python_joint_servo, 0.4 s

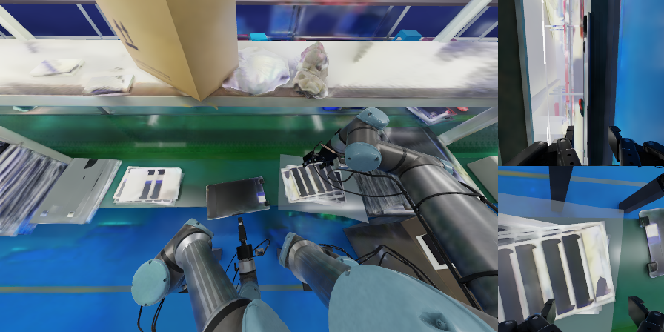R joints 65 -98 121 -107 -79 -26, 419 -303 172, 0 21 -98, 0 98 21, 87. L joints -37 -48 139 -90 -47 -270, 202 47 2, 99 17 1, 1 0 -100, 46. Camera 107 7 767, 47 -1 -88, -1 -100 1
right.servo_j([1.128, -1.711, 2.105, -1.869, -1.382, -0.447])
right.gripper.move(0.087)
left.servo_j([-0.644, -0.840, 2.420, -1.566, -0.816, -4.716])
left.gripper.move(0.046)

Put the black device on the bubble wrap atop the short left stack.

right.gripper.move(0.088)
left.servo_j([-0.611, -0.850, 2.435, -1.580, -0.783, -4.711])
left.gripper.move(0.045)
